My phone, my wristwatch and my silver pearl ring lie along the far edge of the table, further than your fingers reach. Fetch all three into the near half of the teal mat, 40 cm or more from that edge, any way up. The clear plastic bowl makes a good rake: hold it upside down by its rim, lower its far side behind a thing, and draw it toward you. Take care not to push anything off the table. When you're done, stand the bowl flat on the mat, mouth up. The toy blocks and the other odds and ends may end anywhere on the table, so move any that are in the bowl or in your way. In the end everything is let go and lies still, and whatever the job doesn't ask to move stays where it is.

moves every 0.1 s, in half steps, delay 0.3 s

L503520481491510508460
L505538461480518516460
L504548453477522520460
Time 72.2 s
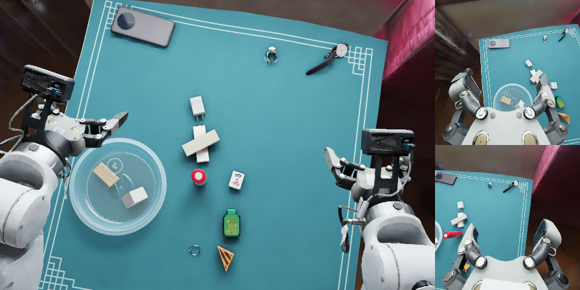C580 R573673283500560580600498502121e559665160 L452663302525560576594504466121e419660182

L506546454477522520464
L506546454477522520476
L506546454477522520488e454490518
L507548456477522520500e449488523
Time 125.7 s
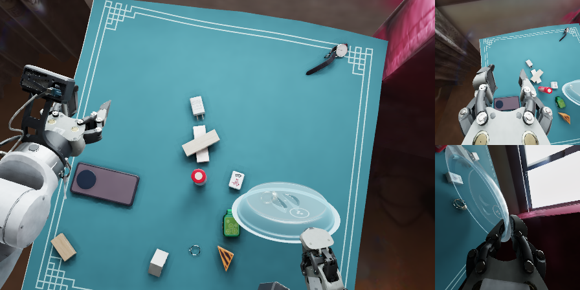C580 R548687245478516596524405521009e597633132 L452663302525560576594504466047e393652189

R502506498
R500506498
R500504498
R500504498
R500504498
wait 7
R500486510
R499470520
R511450551500504500491
R518434580504506497491
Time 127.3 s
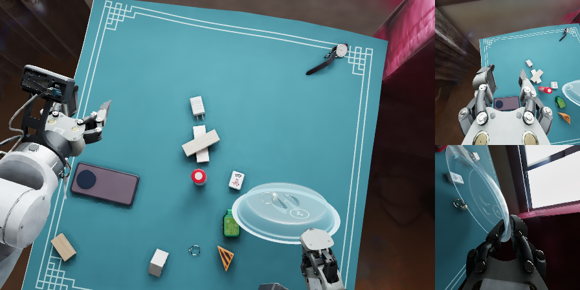C580 R548687245478516596524405522009e597632132 L452663302525560576594504466047e393652189

R522432590508506497492
R520444582508504497492
R519454572508504497492
R519456574508506497491
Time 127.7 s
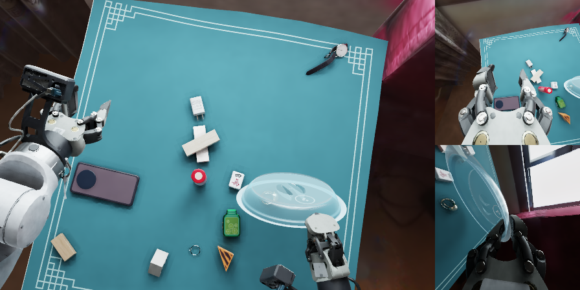C580 R551682255481521596522406525009e599633135 L452663302525560576594504466047e393652189

R522458577506506497492
R521460574506506497492
R521460575508506497491
R522464577506506497491
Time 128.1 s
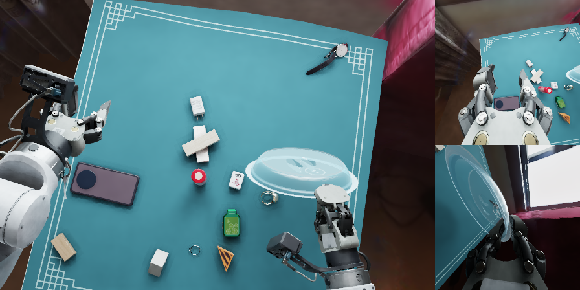C580 R554676268485521597520405524009e599637141 L452663302525560576594504466047e393652189

R521464574506504499492
R521464574508504499492
R519468576506504497492
R517470574506506497492
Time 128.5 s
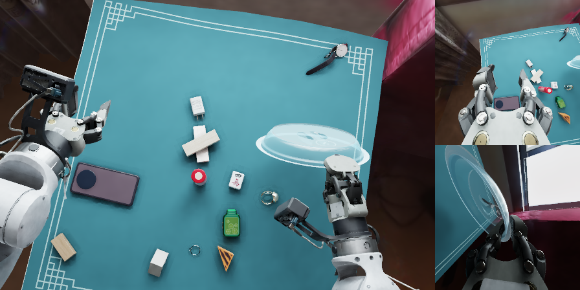C580 R559673281489522597518404523009e597643148 L452663302525560576594504466047e393652189

R519468576506506497492
R520472578506504497492
R521472574506504497492
R519474574506504497492
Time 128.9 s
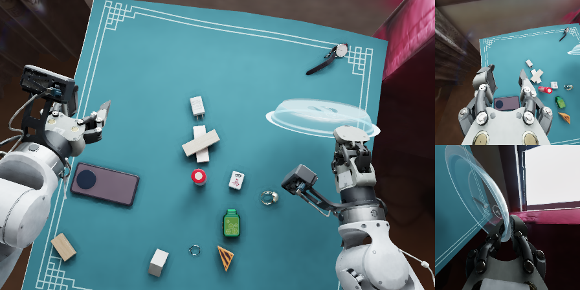C580 R562670293493522597516404523009e595648156 L452663302525560576594504466047e393652189

R517476576506504497492
R517476576506504497492
R517478576506504497492
R517482576506504497492
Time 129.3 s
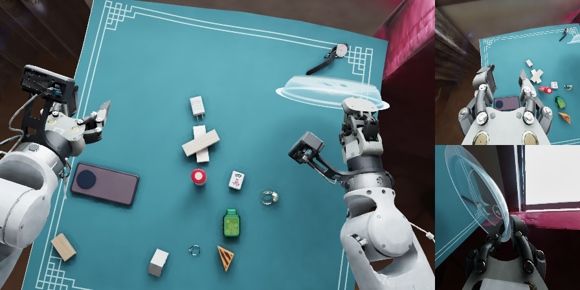C580 R568669308497522597514404522009e591651168 L452663302525560576594504466047e393652189

R517482574506504497492
R517486574505504495492
R517490576503504495492
R515490573504504497492
